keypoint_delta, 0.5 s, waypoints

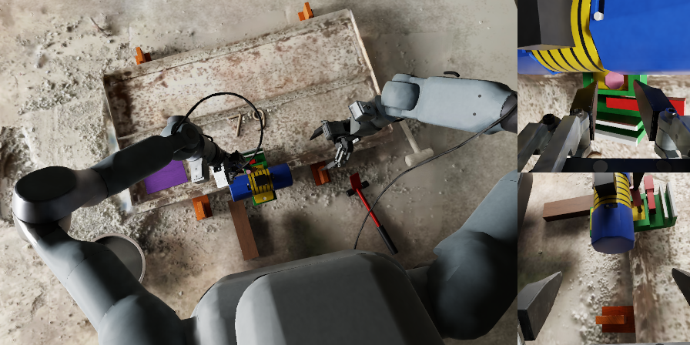R 161 1100 231, -58 76 -30, -27 17 95, 95. L -39 1203 206, 53 84 -10, -84 51 -19, 31. Camera 1331, 0 99 16, 100 0 0

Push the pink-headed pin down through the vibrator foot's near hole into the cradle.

R500500500501499496498500504 L512518500503499501496503499
